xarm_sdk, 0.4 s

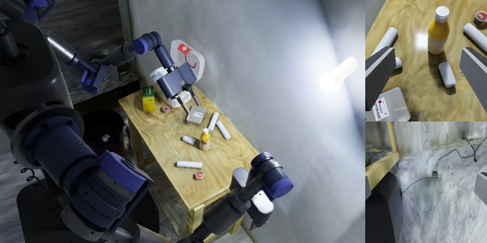R 414 -480 120, -1 0 -100, 0 -100 0, 90. L 483 -11 169, 20 -67 -72, -96 -29 1, 56. Camera 18 -787 1110, 31 58 -75, 88 -47 0
right.set_servo_cartesian([414.2, -479.6, 120.2, 179.9, 0.3, -0.3])
right.set_gripper_position(849)
left.set_servo_cartesian([483.1, -11.0, 168.7, 179.6, -44.1, -72.8])
left.set_gripper_position(526)

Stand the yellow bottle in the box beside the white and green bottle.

right.set_servo_cartesian([414.2, -479.5, 120.2, 179.9, 0.3, -0.3])
left.set_servo_cartesian([479.1, -72.1, 156.4, 179.6, -42.2, -74.5])
left.set_gripper_position(531)
